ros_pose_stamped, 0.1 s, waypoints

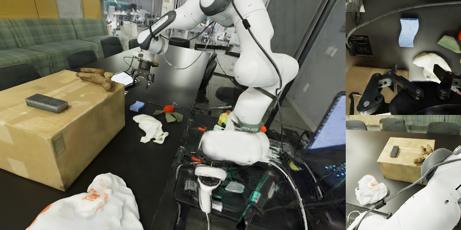R 606 -271 179, 7 30 -95, -99 -7 -9, 88. Camera 162 653 629, 18 -83 -53, -95 -29 14
pose: {position: {x: 0.6056, y: -0.2715, z: 0.1788}, orientation: {x: -0.728, y: 0.667, z: 0.080, w: 0.136}}
gripper: {position: 0.0880}

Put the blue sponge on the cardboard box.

pose: {position: {x: 0.6134, y: -0.3176, z: 0.1200}, orientation: {x: -0.674, y: 0.718, z: 0.078, w: 0.156}}
